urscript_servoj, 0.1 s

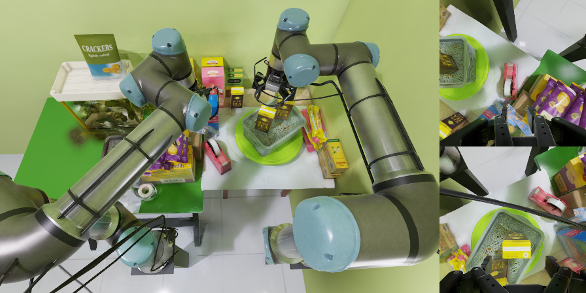R joints 92 -93 91 -88 -90 28, 464 -157 345, 0 0 -100, 44 90 0, 85. L joints 51 -101 99 -95 -94 -73, 414 113 343, 3 -12 -99, -54 83 -12, 34. Camera -83 43 1013, 48 -1 -88, -3 -100 -1
servoj([1.5981, -1.6214, 1.5822, -1.5301, -1.5700, 0.4856]) # right
rq_move(8) # right
servoj([0.8867, -1.7550, 1.7354, -1.6580, -1.6441, -1.2655]) # left
rq_move(155) # left

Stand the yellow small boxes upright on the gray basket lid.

halt
